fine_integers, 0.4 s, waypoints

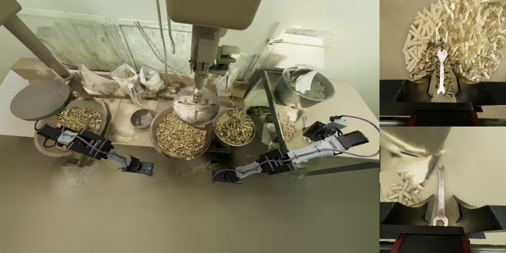R 264 -713 319, 87 -25 -42, -27 -96 2, 48. L 131 752 125, 35 65 -68, 93 -31 18, 42. Camera -119 -14 939, 46 0 -89, 9 -99 5
26356,-71315,31932,25000,-3301,15896,4788,13111,75220,12458,-20555,-16160,-10468,4158

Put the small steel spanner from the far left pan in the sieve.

26323,-70793,31471,25221,-3586,15497,4852,12633,74768,11459,-20768,-16169,-10202,4202
